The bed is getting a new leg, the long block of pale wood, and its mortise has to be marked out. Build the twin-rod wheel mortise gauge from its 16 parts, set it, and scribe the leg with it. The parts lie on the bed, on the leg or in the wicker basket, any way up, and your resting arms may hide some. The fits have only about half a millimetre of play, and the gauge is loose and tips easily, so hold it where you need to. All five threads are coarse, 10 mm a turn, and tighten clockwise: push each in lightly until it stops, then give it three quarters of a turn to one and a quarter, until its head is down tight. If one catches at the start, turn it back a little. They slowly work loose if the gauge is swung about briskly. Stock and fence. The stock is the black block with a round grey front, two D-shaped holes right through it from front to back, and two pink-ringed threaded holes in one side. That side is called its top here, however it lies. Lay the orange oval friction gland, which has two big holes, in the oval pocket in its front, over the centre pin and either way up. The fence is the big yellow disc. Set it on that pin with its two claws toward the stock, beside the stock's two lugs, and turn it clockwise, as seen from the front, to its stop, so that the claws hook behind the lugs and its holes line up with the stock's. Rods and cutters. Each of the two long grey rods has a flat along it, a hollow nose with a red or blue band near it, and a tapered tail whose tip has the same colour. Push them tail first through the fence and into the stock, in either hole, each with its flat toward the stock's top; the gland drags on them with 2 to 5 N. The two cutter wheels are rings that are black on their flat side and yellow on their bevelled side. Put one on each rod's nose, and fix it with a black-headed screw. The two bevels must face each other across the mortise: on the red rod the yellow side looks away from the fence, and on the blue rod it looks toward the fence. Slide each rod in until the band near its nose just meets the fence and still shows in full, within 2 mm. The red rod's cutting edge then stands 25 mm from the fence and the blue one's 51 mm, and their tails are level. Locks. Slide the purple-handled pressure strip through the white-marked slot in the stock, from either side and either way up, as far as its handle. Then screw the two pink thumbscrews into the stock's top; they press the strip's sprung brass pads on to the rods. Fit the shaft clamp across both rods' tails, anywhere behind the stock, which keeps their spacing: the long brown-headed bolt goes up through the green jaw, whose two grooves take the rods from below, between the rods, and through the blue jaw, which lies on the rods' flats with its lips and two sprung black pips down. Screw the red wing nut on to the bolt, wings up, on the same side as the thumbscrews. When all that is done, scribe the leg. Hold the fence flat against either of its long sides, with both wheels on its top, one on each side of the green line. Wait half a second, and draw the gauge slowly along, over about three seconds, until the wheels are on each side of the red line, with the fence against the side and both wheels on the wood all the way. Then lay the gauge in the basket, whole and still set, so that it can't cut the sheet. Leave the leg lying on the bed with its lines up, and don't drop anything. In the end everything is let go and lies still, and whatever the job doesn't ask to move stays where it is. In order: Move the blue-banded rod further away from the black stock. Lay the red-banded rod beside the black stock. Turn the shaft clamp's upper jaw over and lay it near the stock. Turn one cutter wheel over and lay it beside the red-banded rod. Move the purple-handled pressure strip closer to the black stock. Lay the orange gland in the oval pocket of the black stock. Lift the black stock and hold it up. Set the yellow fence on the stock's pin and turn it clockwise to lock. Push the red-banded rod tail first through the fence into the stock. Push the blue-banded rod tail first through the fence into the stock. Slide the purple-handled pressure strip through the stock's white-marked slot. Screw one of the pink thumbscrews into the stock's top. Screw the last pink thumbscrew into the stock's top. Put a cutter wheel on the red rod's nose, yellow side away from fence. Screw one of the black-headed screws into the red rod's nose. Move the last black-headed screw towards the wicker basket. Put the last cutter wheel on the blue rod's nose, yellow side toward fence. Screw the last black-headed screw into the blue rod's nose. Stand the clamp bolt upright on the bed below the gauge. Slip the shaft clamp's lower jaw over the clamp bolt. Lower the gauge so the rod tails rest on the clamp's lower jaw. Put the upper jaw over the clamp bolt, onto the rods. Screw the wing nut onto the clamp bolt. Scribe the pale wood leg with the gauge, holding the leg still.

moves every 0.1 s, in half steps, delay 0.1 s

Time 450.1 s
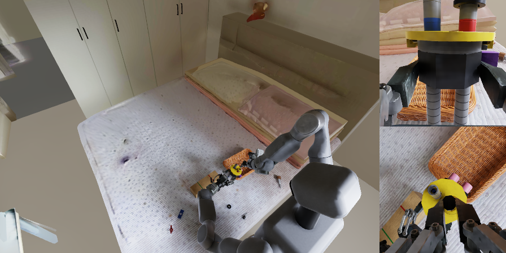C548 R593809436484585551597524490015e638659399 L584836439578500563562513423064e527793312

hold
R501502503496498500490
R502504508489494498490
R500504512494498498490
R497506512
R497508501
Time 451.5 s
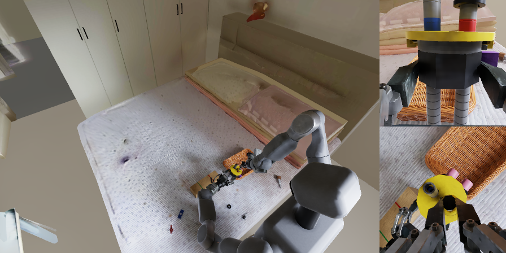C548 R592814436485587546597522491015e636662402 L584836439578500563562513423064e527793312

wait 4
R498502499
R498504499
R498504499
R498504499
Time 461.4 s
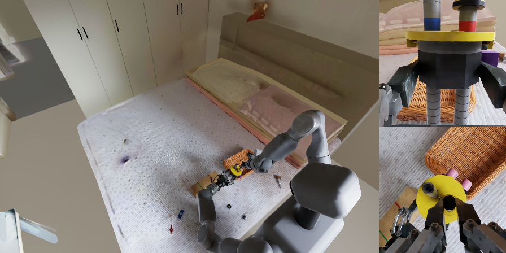C548 R593814436485587546597522491016e636662402 L584836439578500563562513423064e527793312

R497502501
R498502499
R500504500
R500504500
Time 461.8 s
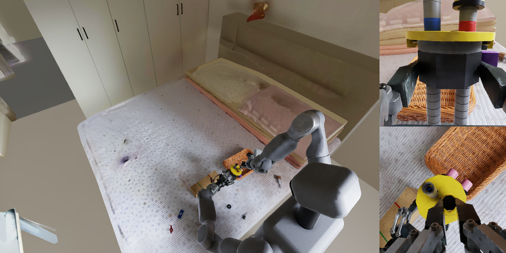C548 R593815436484587546597522491016e636663402 L584836439578500563562513423064e527793312

R499504502
R498504503
R496504502
R497504501
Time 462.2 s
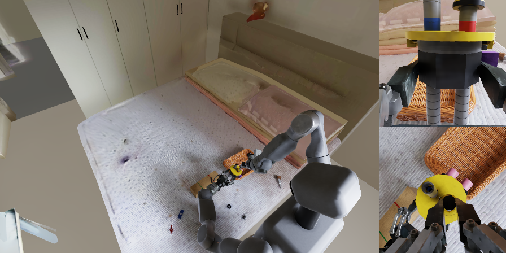C548 R593815436484587546597522491016e636663403 L584836439578500563562513423064e527793312

hold
R498502499
R498504499
R500504500
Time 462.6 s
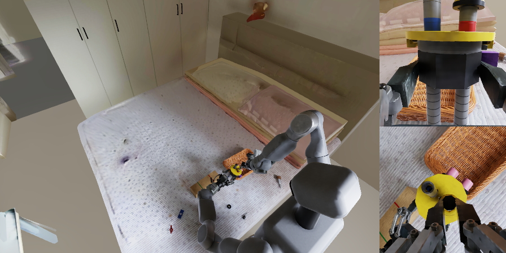C548 R592816436484587546597522491016e635664403 L584836439578500563562513423064e527793312

R499504502
R499504502
hold
R499502502
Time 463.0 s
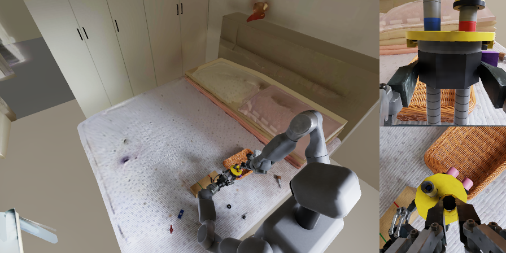C548 R592816436484587546597522491016e635664403 L584836439578500563562513423064e527793312

R497502501
R497504501
R498504499
hold
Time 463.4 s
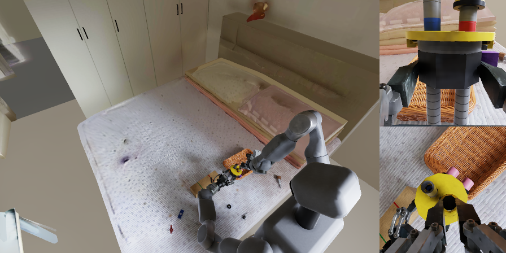C548 R592817436484587546597522491016e634665404 L584836439578500563562513423064e527793312

R500502500
R500504500
R500504500
R499504502
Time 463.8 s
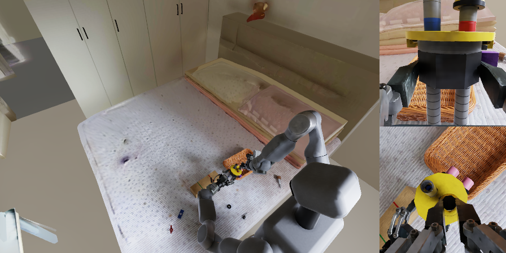C548 R592817436484587546597522491016e634665404 L584836439578500563562513423064e527793312

hold
R500504500
hold
hold
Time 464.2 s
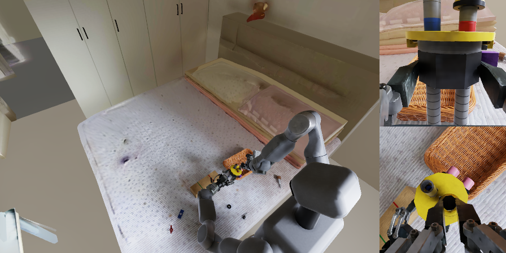C548 R592818436484587546597522491016e634666404 L584836439578501563562513423064e527793312

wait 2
R500500500500500500518
R500500500500500500518
R500500500500500500515
R500500500500500500506
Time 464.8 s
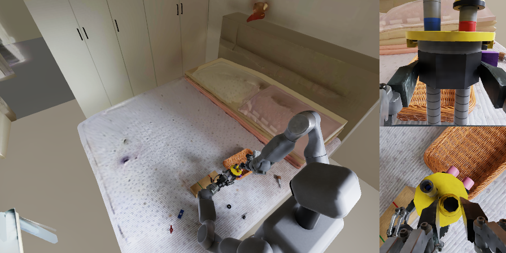C548 R592818436484587546597522491029e634666404 L584836439578501563562513423064e527793312

hold
hold
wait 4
R500500500486496500500
R498500499470494502500
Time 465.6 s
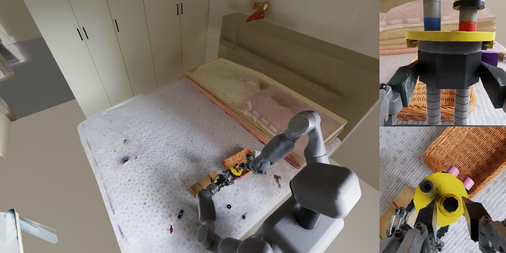C548 R592819435484589544597522492032e635666404 L584836439578501563562513423064e527793312

R500490514471496505500
R499490516471496505500
R501494513469494504500e525498502
R500494514469494504500e516504505
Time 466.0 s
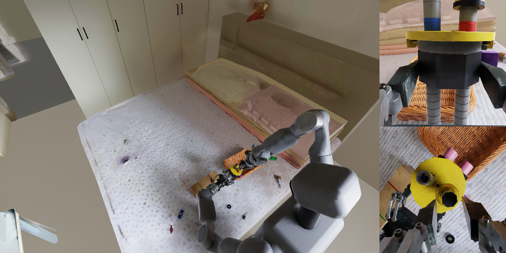C548 R592819434480596520597521492032e643664405 L584836439578501563562513423064e527793312

R502494515469494504500
R502496515469494504500
R503500514483498501500
R501502513
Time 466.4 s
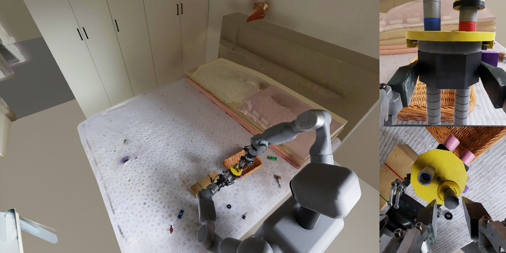C548 R592818435478597497597522492032e647666408 L584836439578501563562513423064e527793312

R501502498498500499467
R499500497499500502467
R498500499499500502478
R499500497500500500485
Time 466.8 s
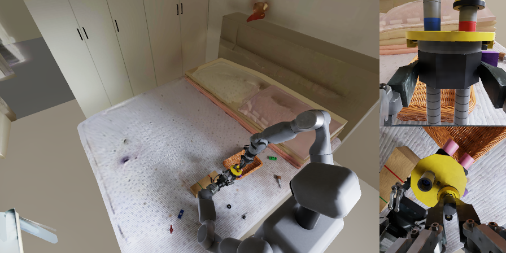C548 R592818436478597496597522491015e647667408 L584836439578501563562513423064e527793312

R499500497500500500485
R501500498500500500485
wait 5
R501502498
R501502498491538499490
R501502498482578498490
R501502498479588496490
R501502498479586496490e536516514
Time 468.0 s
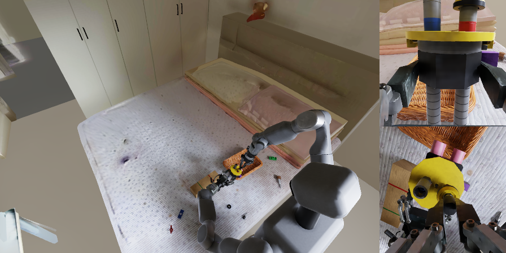C548 R592818436477597496587519454015e649668409 L584836439578501563562513423064e527793312

R499502497479586499490e544520516
R498502496479588499490
R499504497478588498490
R499502497479588499490
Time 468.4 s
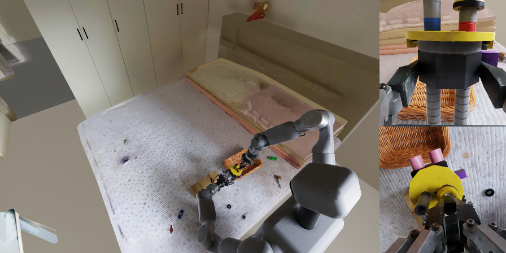C548 R592818435477597497538506408015e656670411 L584836439578501563562513423064e527793312

R499502497479588499490
R498502496479586496490
R497502498479586496490
R496502500479586499490
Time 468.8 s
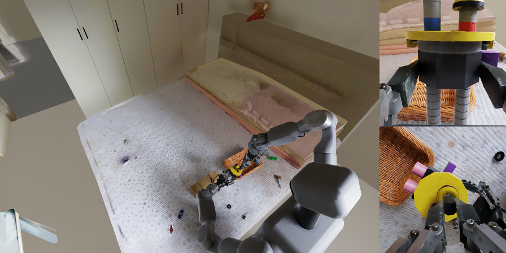C548 R592819435477597497471490405015e661673413 L584836439578501563562513423064e527793312

R496502500479586499490
R497502501481586497490
R497502501481586497490
R497502501481586497490
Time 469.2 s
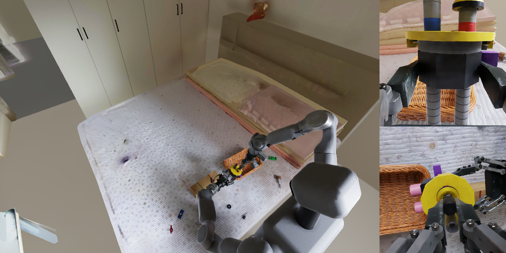C548 R592819435476597497418479447015e663675414 L584836439578501563562513423064e527793312

R496502502481586497490
R498500503481586497490e515514507
R498502503481588497490e525520509
R496502502479588499490
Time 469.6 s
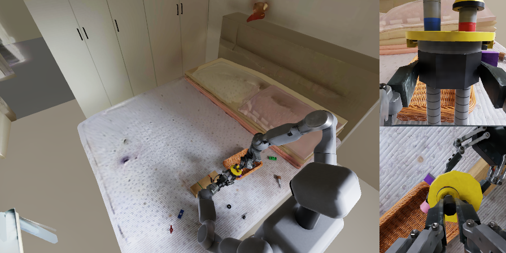C548 R591819434477597498403478513015e663675414 L584836439578500563562513423064e527793312

R498502503481588497490
R497502505481588497490
R497502505479586499490e536536514
R498502506479588499490e541542514
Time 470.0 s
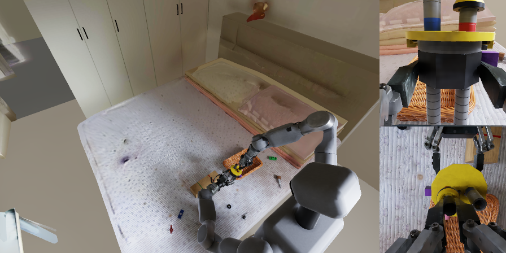C548 R591819434478598498428485568015e667678415 L584836439578500563562513423064e527793312

R498504506479590499490
R498504506481588497490
R498504506481588497490
R500504504481588497490e511518505
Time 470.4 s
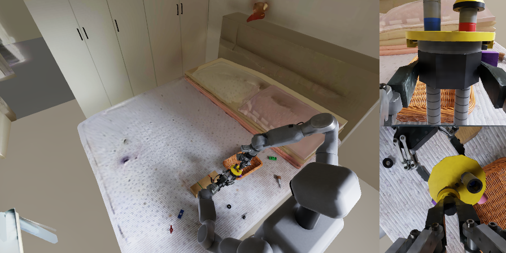C548 R591819435478598498487499599015e674686418 L585836439578500563562514423064e527793312

R500504504479588499490e502504501
R504502505481588497490
R504502505481588497490
R502504504481586497490
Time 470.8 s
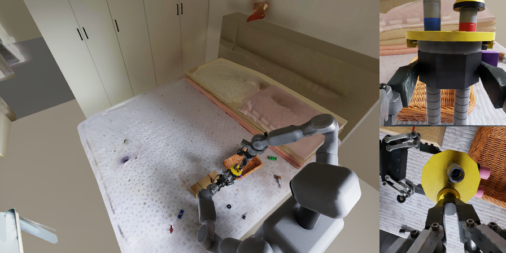C548 R591820435478598497559516579015e676688419 L584836439578500563562514423064e527793312

R503502502489548498490e489490498
R503500502498510499490
hold
hold
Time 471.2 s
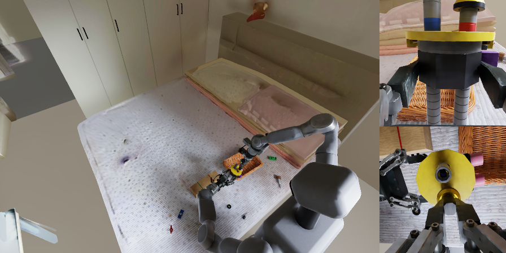C548 R591820435478597497580520557015e675687418 L584836439578500563562514423064e527793312

hold
R502502501500500500518
R501502503500500500518
R501502503501500498515
R501500503500500500506
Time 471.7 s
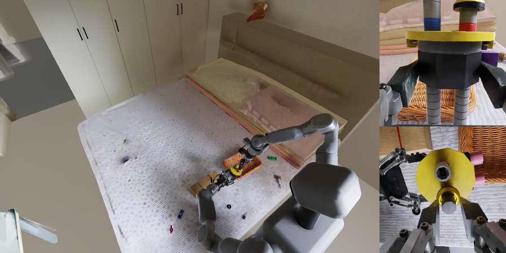C548 R591820435478598497580520557029e675687418 L584836439578500563562513423064e527793312

hold
hold
hold
hold
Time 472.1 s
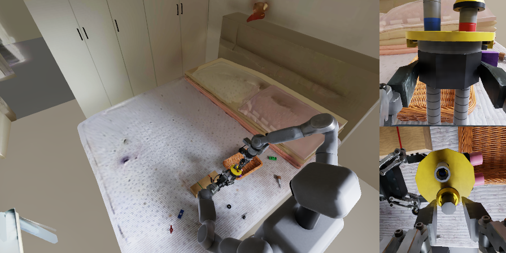C548 R591820436478597497580520557032e675687418 L584836439578500563562513423064e527793312

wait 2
R500500496
R502498494502500501500
R500498496512456503500
R499498497521412504500
R495496492519402503500
R498498492519400503500e486484496
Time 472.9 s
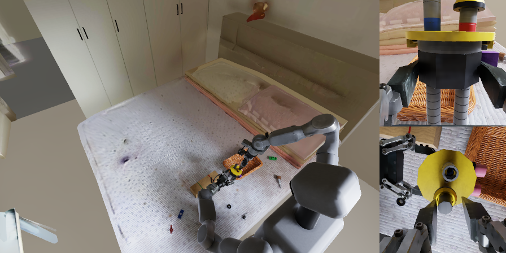C548 R592820436477597498549513586032e676688418 L584836439578500563562513423064e527793312

R499500494521394504500e469464492
R504498498525392502500
R506498499525392502500
R502498497522398502500
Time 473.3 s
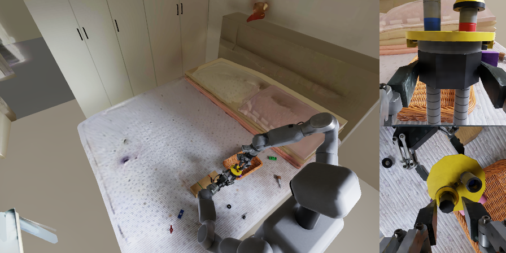C548 R591820435476597497475497597032e672684417 L584836439578500563562513423064e527793312

R503498499522402502500
R502496501524402503500
R502496501524400503500e493492496
R501498498524402503500e498498499
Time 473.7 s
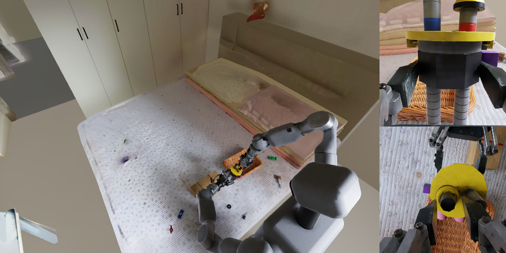C548 R592820436477597497415481549032e667679416 L584836439578500563562513423064e527793312

R496498495521402504500
R499498494522402502500
R498498499522402502500
R498498496522402502500e518514505
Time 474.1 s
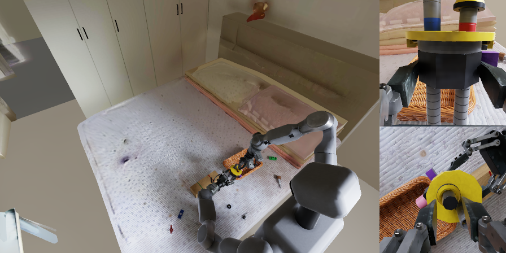C548 R592820436477597497406477473032e667679416 L584836439578500563562513423064e527793312

R498498496521402504500e525518506
R494498491518402505500
R497498493521402504500
R496498495521400504500
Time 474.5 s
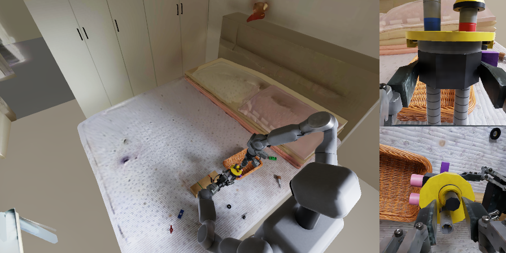C548 R592820436478597498451487414032e669681416 L584836439578500563562513423064e527793312

R500500493522398502500e472476492
R500500493522396502500e461468490
R505498496523400501500
R504498498522402502500
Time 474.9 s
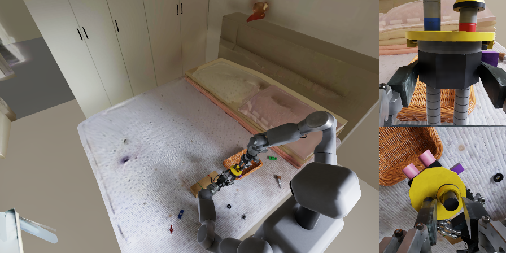C548 R591820435477597497526503404032e665679416 L584836439578500563562513423064e527793312

R504498498512444500500
R504498498503488499500
R501498503501500498467
R500498500500500500467
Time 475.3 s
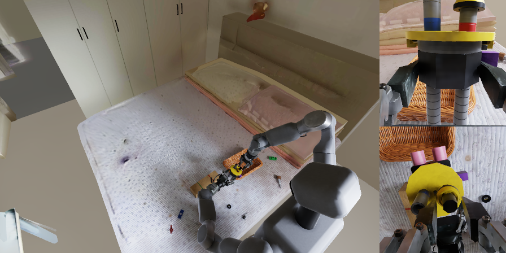C548 R591820435477597497557510418027e662676415 L584836439578500563562513423064e527793312

R500498500500500500478
R498498499500500500485
R498498499500500500485
R500498500500500500485
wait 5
R501502498
R501502498489544498490
R500502500479590499490
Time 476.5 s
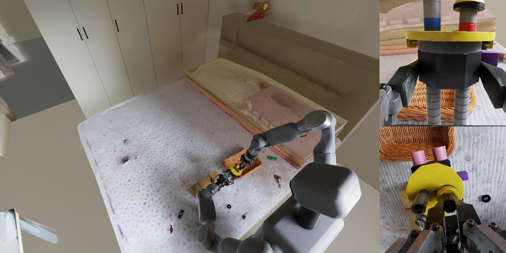C548 R591820435478597497550509414015e663677415 L584836439578500563562514423064e527793312

R498502499477600499490
R498504499477600499490
R497504501478600498490
R497502501476600497490e505506503
